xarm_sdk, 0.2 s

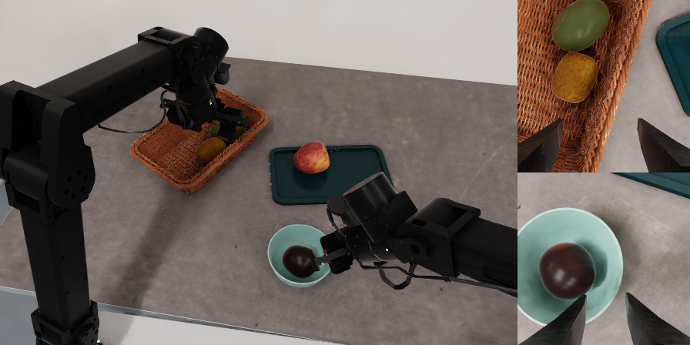R 216 -91 98, 34 35 -87, 55 -83 -11, 30. L 421 167 142, 30 -9 -95, -23 -97 2, 57. Camera -135 -2 722, 62 8 -78, 13 -99 0
right.set_servo_cartesian([216.0, -90.7, 97.8, -172.9, -28.3, 30.5])
right.set_gripper_position(286)
left.set_servo_cartesian([420.6, 166.8, 141.7, 178.9, -18.2, -13.1])
left.set_gripper_position(547)

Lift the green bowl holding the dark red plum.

right.set_servo_cartesian([219.2, -94.9, 98.5, -170.8, -32.1, 26.4])
right.set_gripper_position(271)
left.set_servo_cartesian([416.7, 166.7, 150.2, 179.6, -18.7, -9.8])
left.set_gripper_position(537)
